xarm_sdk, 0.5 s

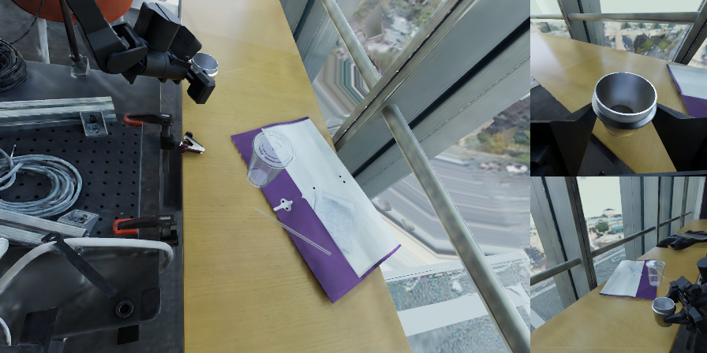R 428 261 86, 72 55 -42, 59 -80 -3, 64. Camera 347 -320 518, 37 50 -79, 93 -16 33
arm.set_servo_cartesian([428.4, 261.1, 85.9, -175.7, -65.2, 32.6])
arm.set_gripper_position(632)

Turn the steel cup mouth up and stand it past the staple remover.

arm.set_servo_cartesian([428.4, 290.3, 75.1, -177.3, -68.8, 35.4])
arm.set_gripper_position(231)
